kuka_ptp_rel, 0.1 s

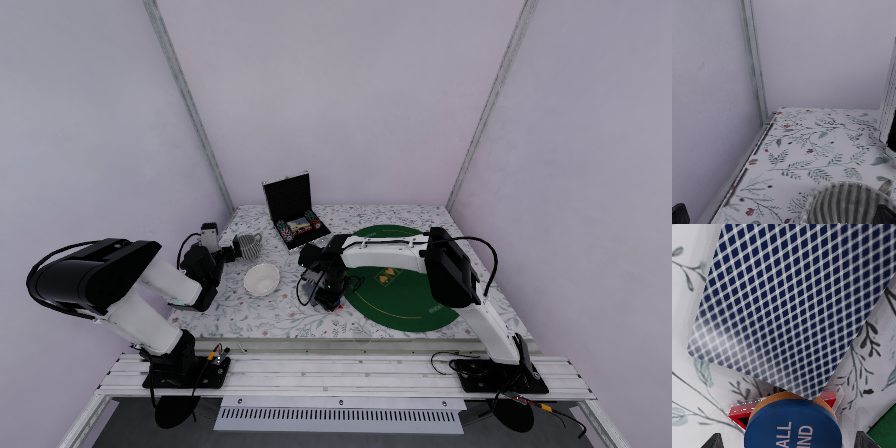R joints 66 134 111 -63 0 6, 195 26 28, 4 6 -100, 86 -51 0, 68. L joints -6 91 11 77 -19 5, 362 423 140, 97 24 -3, 24 -97 -9, 95. Camera -162 2 651, 77 2 -64, 1 -100 -1

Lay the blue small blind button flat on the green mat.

R: PTP_REL {A1 0.21, A2 -0.13, A3 -0.22, A4 0.23, A5 -0.03, A6 0.06}
R: GRIP(64.7)
